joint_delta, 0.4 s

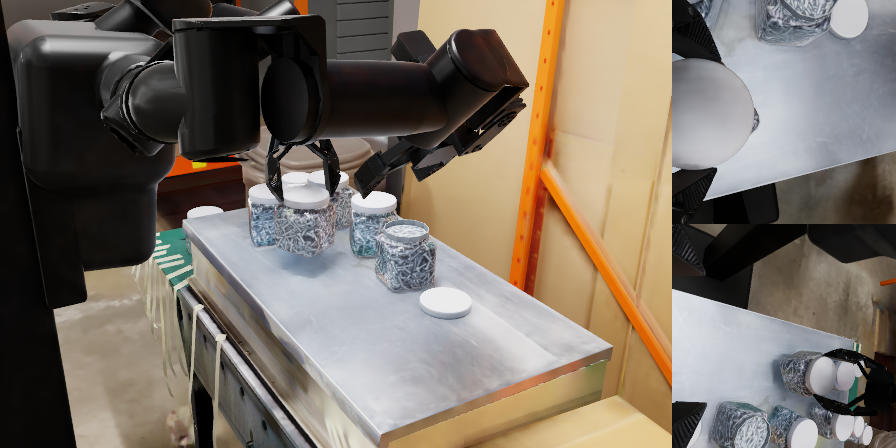R joints -46 -107 45 -112 -56 -6 85, 293 -323 446, -11 68 -72, 99 17 0, 103. L joints -101 41 -92 -126 68 61 -30, 326 -4 307, -10 -40 -91, -98 17 3, 91. Camera -245 -1157 813, 44 81 -39, 88 -48 0

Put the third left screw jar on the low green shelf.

L493502511498506499501481
